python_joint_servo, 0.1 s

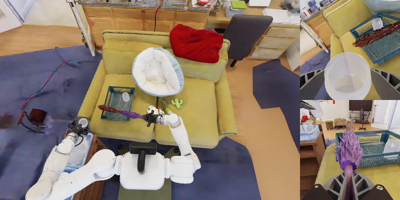R joints -79 -67 68 -91 7 14 60, 429 62 136, 20 91 -36, 98 -21 1, 5. L joints 25 41 17 -118 -50 -17 -8, 325 498 235, 87 -6 -49, -29 -86 -42, 64. Camera -109 -45 1403, 49 3 -87, 6 -100 0
right.servo_j([-1.373, -1.174, 1.183, -1.581, 0.121, 0.240, 1.050])
right.gripper.move(0.005)
left.servo_j([0.435, 0.713, 0.291, -2.054, -0.877, -0.290, -0.142])
left.gripper.move(0.064)

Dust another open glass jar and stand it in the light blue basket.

right.servo_j([-1.347, -1.230, 1.135, -1.470, 0.087, 0.177, 1.023])
right.gripper.move(0.000)
left.servo_j([0.469, 0.763, 0.293, -1.848, -1.020, -0.415, -0.476])
left.gripper.move(0.024)
